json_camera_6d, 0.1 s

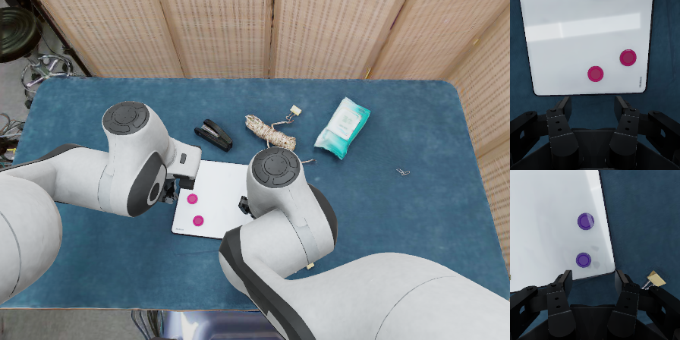R 32 119 736, 1 38 93, 95 29 -13, 51. L -199 36 773, -1 36 93, -15 92 -36, 51. Camera 894, 0 -37 -93
{"right": {"position": [0.032, 0.119, 0.736], "rotation": [0.319, -0.878, 0.357, 0.948, 0.293, -0.128], "gripper": 0.051}, "left": {"position": [-0.199, 0.036, 0.773], "rotation": [0.989, 0.138, -0.045, -0.145, 0.923, -0.355], "gripper": 0.051}}

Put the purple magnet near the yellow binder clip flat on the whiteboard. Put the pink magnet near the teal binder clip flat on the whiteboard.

{"right": {"position": [0.030, 0.119, 0.734], "rotation": [0.320, -0.881, 0.348, 0.947, 0.297, -0.122], "gripper": 0.051}, "left": {"position": [-0.198, 0.042, 0.766], "rotation": [0.988, 0.145, -0.060, -0.157, 0.918, -0.364], "gripper": 0.051}}
